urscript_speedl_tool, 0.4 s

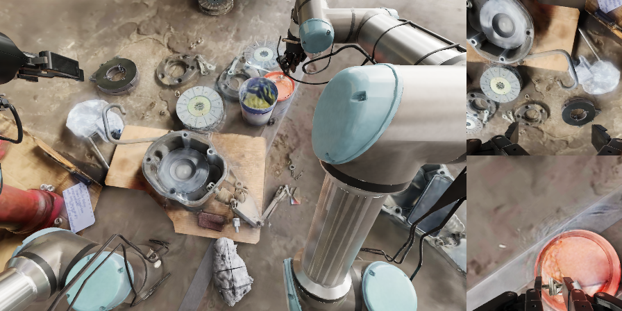R 191 675 611, -1 100 2, -87 0 -49, 27. L -349 347 311, 1 88 48, -100 1 1, 88. Camera 744, -3 93 37, 100 3 0

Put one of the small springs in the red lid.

speedl(in_tool([0.000, 0.000, 0.052, -0.01, -0.01, 0.00]), a=5) # right
rq_move(255) # right
speedl(in_tool([0.000, 0.000, 0.000, 0.00, 0.00, 0.00]), a=5) # left
rq_move(0) # left
